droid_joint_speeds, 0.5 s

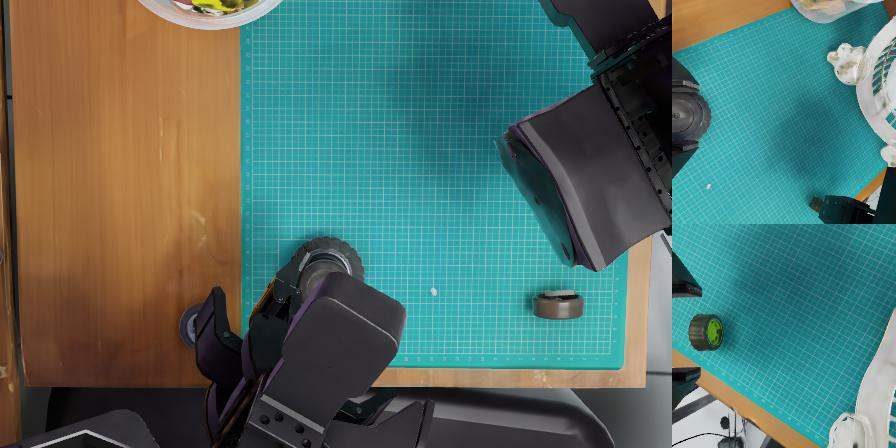R joints -58 -20 85 -51 -87 74 -15, 428 -194 62, -12 -7 -99, 49 -87 0, 52. L joints -1 16 -39 -111 44 69 36, 332 -1 79, 44 -25 -87, -50 -86 -1, 37. Camera 453 6 712, -12 -2 -99, 1 -100 2

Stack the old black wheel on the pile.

[0.00, 0.00, 0.00, 0.00, 0.00, 0.00, 0.00, 0.49, -0.02, 0.01, -0.04, 0.08, -0.04, -0.08, -0.05, 0.74]
